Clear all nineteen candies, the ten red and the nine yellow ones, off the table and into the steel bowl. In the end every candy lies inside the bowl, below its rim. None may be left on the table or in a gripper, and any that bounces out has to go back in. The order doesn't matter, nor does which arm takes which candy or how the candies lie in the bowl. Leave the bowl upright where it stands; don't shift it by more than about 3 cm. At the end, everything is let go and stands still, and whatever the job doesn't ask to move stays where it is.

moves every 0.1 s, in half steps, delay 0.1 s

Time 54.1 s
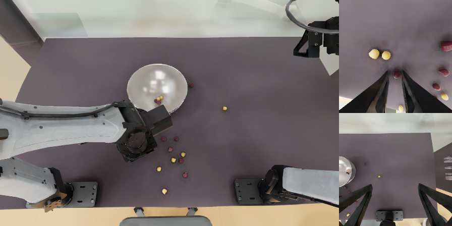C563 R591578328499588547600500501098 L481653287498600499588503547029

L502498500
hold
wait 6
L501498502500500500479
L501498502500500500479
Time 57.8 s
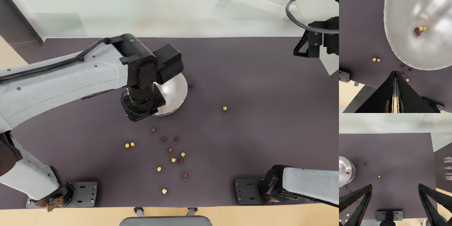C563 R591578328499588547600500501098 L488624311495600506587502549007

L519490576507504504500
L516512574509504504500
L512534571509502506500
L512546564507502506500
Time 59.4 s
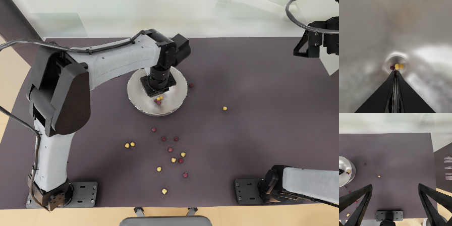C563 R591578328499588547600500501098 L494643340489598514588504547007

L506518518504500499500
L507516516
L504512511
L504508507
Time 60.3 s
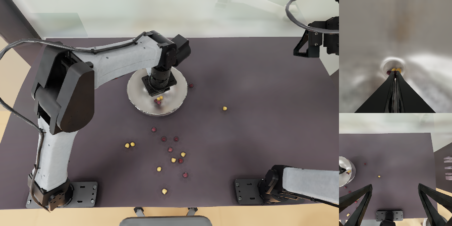C563 R591578328499588547600500501098 L494645342489598516588502547007

L500504500
L500504500
hold
hold
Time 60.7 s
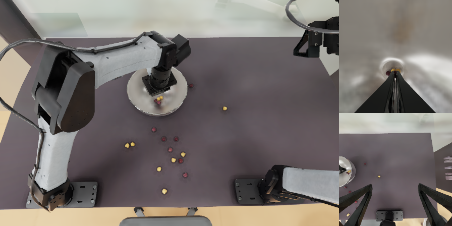C563 R591578328499588547600500501098 L495646343489598516588502547007

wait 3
L500500500500500500523
L500498500500500500523
L501470467498504500510
L502444437496510499500
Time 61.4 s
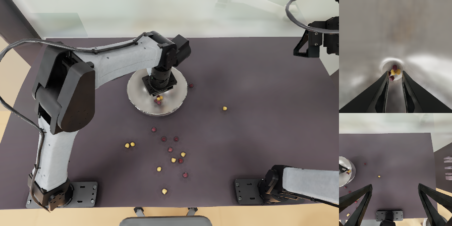C563 R591578328499588547600500501098 L495646342489598516588502547029

L502418412494520499500
L512392398495528495500
L516384397496534491500
L513392394492536490500
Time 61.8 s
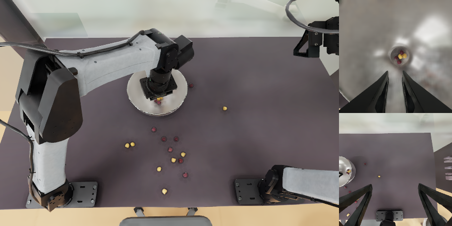C563 R591578328499588547600500501098 L494633330489598514593505537029

L508418395490534491500
L508436397489532493500
L506452405489528495500
L505480407489526495500
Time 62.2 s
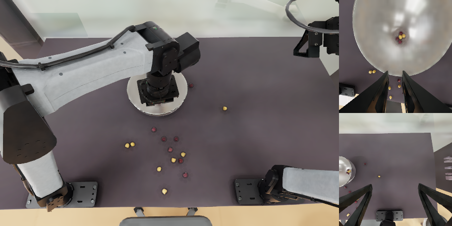C563 R591578328499588547600500501098 L496622316492599512598505521029

L504504404489524493500
L500518405489524495500
L503524408489524493500
L503528410489524493500
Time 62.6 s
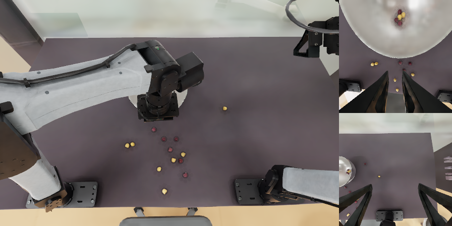C563 R591578328499588547600500501098 L496627303493599508599506509029

L502530412489524493500
L502532412489524493500
L500534412489524493500
L500532414489524493500
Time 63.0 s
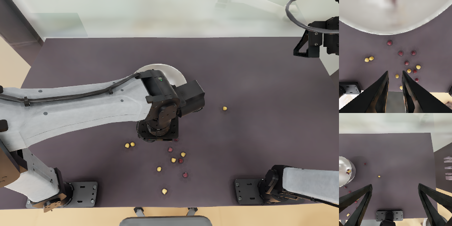C563 R591578328499588547600500501098 L497635292495600506600505496029

L498534413489524495500
L499534416489524495500
L498532421489520495500
L496518439491514496500
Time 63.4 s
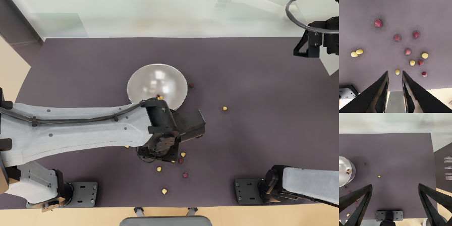C563 R591578328499588547600500501098 L497643280496600503599505484029

L496518458493508496500
L497520470493504494500
L494524474495502497500
L492522473494502499500
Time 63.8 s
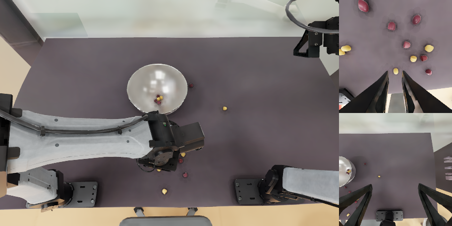C563 R591578328499588547600500501098 L498647278497600502598503481029

L492520473494502499500
L491520475494502501500
L491520475494500501500
L491522475493500503500
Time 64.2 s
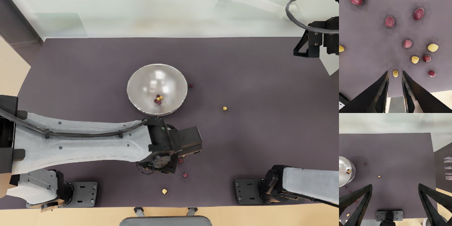C563 R591578328499588547600500501098 L498649277499600503598502480029

L489524475493500503500
L489520475493500503500
L489514477493500503500
L491508477493498503500
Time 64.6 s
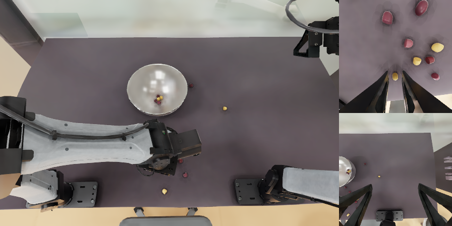C563 R591578328499588547600500501098 L498652276499600503598502479029

L490508479493498503500
L492506480493498503500
L492506480493498503500
L493504484
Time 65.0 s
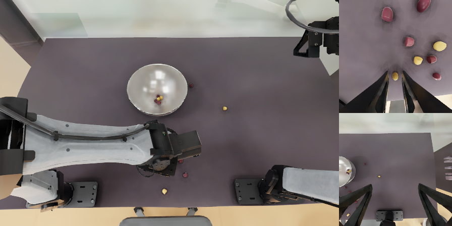C563 R591578328499588547600500501098 L497652275498600501598502479029

L494504488
L495502495
L497500497
hold
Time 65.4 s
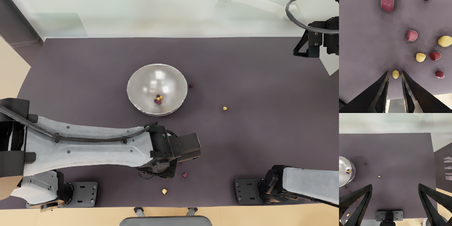C563 R591578328499588547600500501098 L497653274498600499598502480029

hold
hold
L500498500500502498478
L500498500500502498478
L500498500500502500491
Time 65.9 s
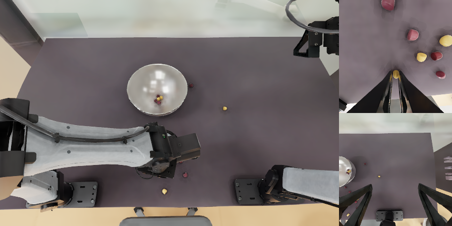C563 R591578328499588547600500501098 L496653273497600499598503480005

L504496501
L504496501
L506496501
L502456509501500496500
L501416515
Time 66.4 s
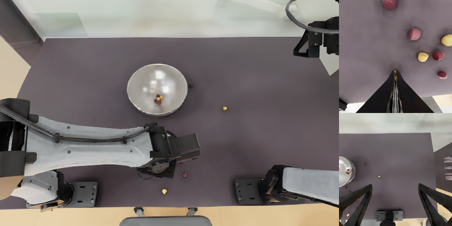C563 R591578328499588547600500501098 L495653273495600499598504480005

L509388541504500491500
L525378569508500481500
L517386584510502484500
L510392587511504488500
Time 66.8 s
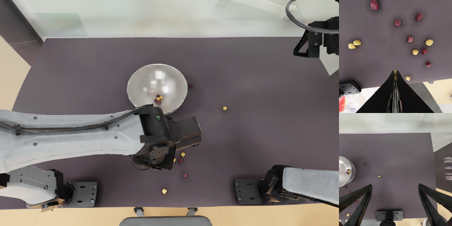C563 R591578328499588547600500501098 L495636280497600499598503482005

L510424564511506490500
L509456541508506492500
L503478521507504496500
L502482517505502497500
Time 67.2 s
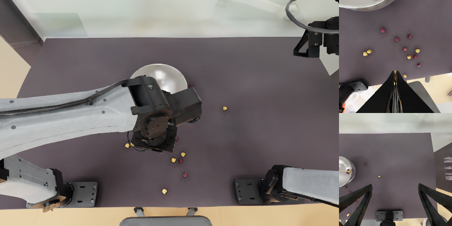C563 R591578328499588547600500501098 L496629286500600500598500479005

L502482517505500497500
L502482517505500495500
L503486513505500497500
L502490509
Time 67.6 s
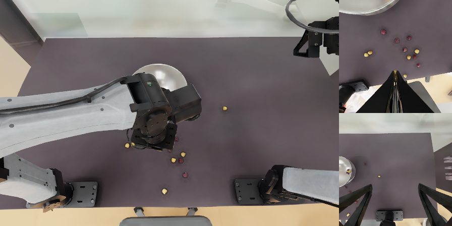C563 R592578328499588547600500501098 L496628287501600501598500479005

L501492504
L500496502
hold
hold
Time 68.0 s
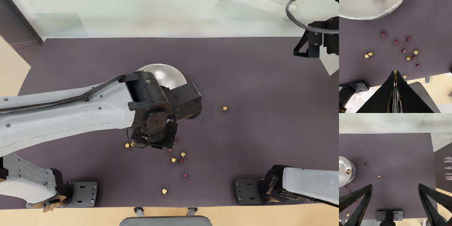C563 R592578328499588547600500501098 L496627288501600502598499479005

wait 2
L497494530500498498500
L496488559
L495486573502500499500
L499494576502504500500
L499504576501508504500
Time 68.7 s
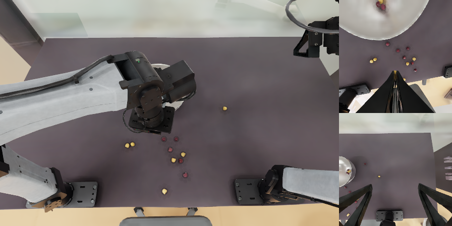C563 R592578328499588547600500501098 L496621299505600506598496482005

L497508573499508504500
L499510576500508502500
L498512578500508502500
L501516574499506504500
